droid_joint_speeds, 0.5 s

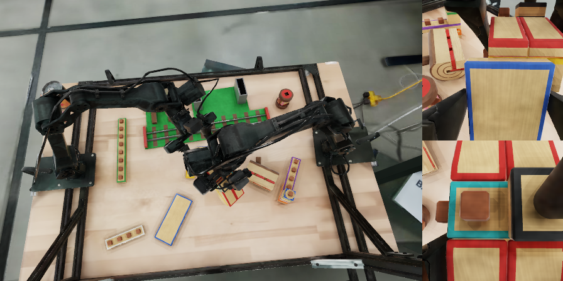R joints 11 119 111 -74 -2 -116, -89 -40 149, -6 12 -99, -61 78 13, 63. L joints 17 113 82 -33 54 50, -13 -2 156, -71 -48 -51, -62 78 13, 63. Camera -261 -15 890, 36 -2 -93, -9 -100 -2

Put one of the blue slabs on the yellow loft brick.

[-0.01, 0.00, 0.01, 0.00, -0.02, 0.02, 0.72, 0.01, 0.00, 0.01, -0.01, 0.01, 0.01, 0.06]
